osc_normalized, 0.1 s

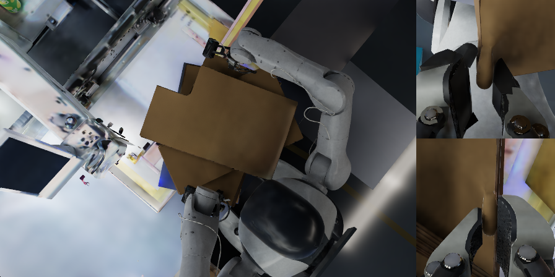R 512 -361 157, 14 5 -99, 31 -95 0, 9. L 198 93 150, -25 -9 -96, 32 -95 1, 9. Camera 349 -16 1540, 3 -4 -100, -77 -64 0

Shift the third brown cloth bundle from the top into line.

[0.068, 0.052, 0.001, -0.007, 0.001, 0.055, 1.00, -0.023, -0.018, 0.006, -0.008, -0.003, 0.052, 1.00]
